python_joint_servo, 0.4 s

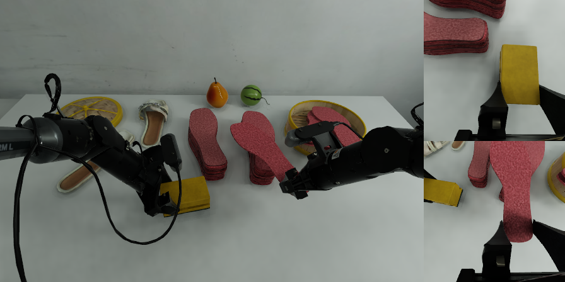R joints 17 88 -50 15 27 -18, 338 -162 100, 44 26 -86, 44 -90 -5, 58. L joints -16 103 -61 -39 43 85, 332 104 57, 11 -47 -88, -97 -26 2, 60. Camera 9 24 512, 74 -2 -67, -1 -100 1
right.servo_j([0.297, 1.535, -0.878, 0.255, 0.466, -0.318])
right.gripper.move(0.058)
left.servo_j([-0.276, 1.797, -1.070, -0.678, 0.755, 1.489])
left.gripper.move(0.060)

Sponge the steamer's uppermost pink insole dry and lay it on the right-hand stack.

right.servo_j([0.392, 1.922, -1.473, -0.127, 0.806, 0.508])
right.gripper.move(0.054)
left.gripper.move(0.049)
